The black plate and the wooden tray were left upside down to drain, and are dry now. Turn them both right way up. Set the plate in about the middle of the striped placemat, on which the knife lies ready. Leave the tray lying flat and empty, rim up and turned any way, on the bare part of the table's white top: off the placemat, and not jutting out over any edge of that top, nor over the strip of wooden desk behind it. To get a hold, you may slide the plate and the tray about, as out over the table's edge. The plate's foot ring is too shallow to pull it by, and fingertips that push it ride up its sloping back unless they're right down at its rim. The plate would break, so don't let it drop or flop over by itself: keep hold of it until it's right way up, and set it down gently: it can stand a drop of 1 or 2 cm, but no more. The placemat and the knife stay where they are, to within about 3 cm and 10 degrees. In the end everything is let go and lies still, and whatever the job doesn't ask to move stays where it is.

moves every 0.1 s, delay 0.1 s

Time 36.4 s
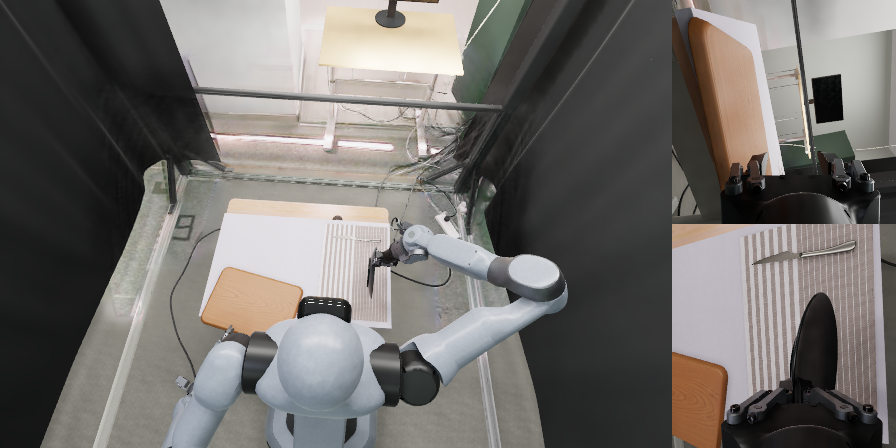C561 R539799376468594508595532497007e616677317 L406832321530505595508400502057e406751214

R505501512502487487494 L502534483500496492500
R504501508503488489494 L502537493500498496500
R503501507504489491494 L503539497
R502501504503491492494 L502532500
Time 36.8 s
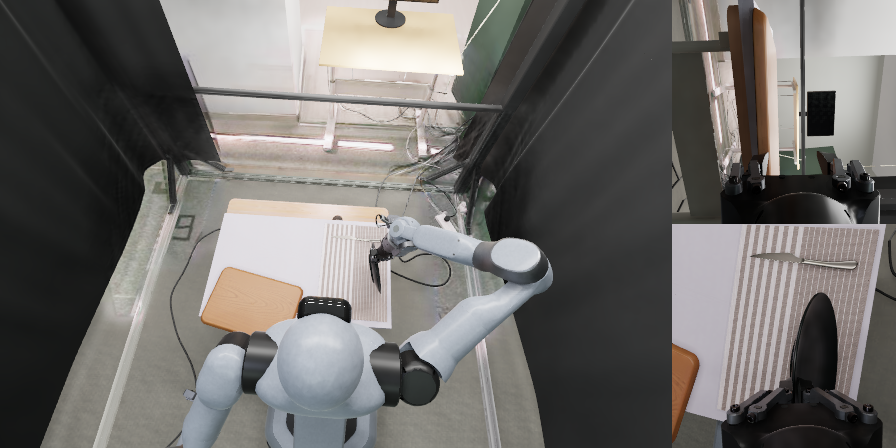C561 R540799378480598507597519514007e608672324 L407844317527502596501400502057e409759218

R501501503503489491494e479485512 L501517499
R502501502504486490494e475482513 L500506499
R502501502505485489494
R502502502506486489494
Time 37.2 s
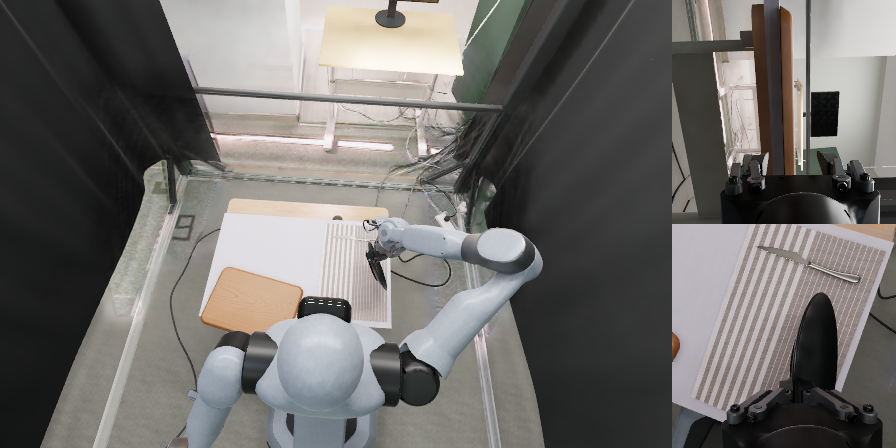C561 R539800378493599510593503536007e599667330 L407850317527502596501400502057e410765223

R501502503506486489494
R500501503506485489494e466481512
R500501503506485488494e460477512
R503500503505485488494
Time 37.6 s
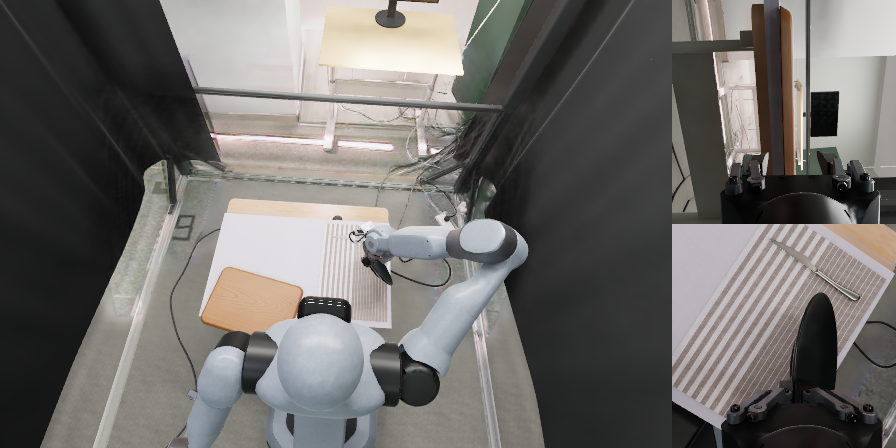C561 R538802378503599517584488553007e590662334 L407850317527502596501400502057e410765223

R504501504506485489494
R503501504506485489494e469490508
R501503503506485489494e468491509
R502504504508486490494
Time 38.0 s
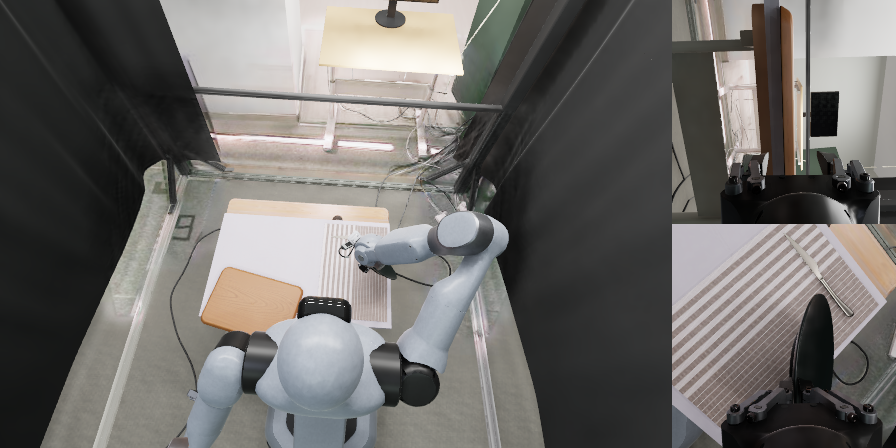C561 R538803377513596526566472570007e578658337 L407850317527502596501400502057e410765223

R502507504509486492494
R501509501508485492494
R501511501508486493494
R500512502509486494494e503523515
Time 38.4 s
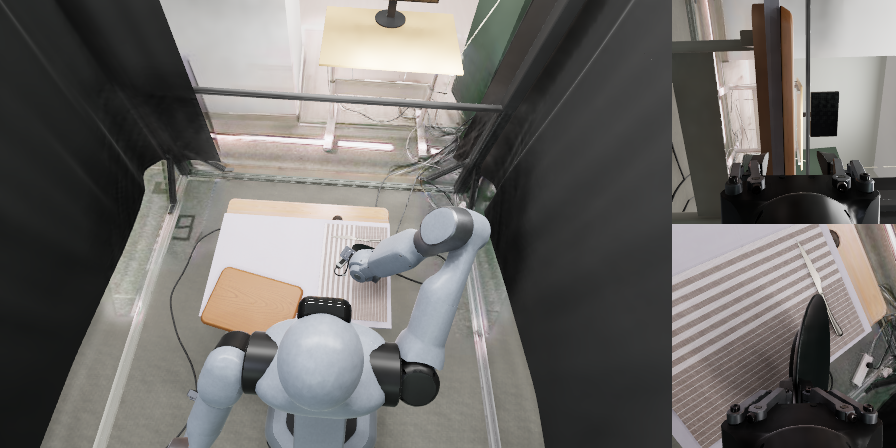C561 R537807378515589542543456579007e571661342 L407850317527502596501400502057e410765223

R501514501510486495494e511531516
R499517500510486497494
R500519500511485497495
R502520501512485497494e514543515
